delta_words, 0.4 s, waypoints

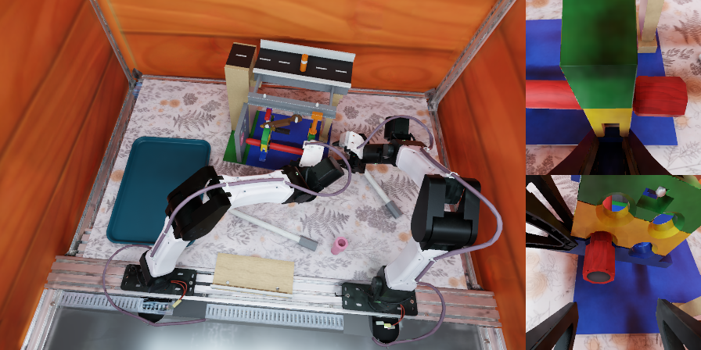R 231 821 511, -80 51 32, 22 -25 94, 56. L 145 837 486, 14 60 78, 98 4 -20, 18. Camera 940, 1 88 47, 100 -2 0

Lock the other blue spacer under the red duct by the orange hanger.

R right 0 tipaway 0 open 1 L right 5 down 4 away 9 tipaway 9 tipright 3 close 18
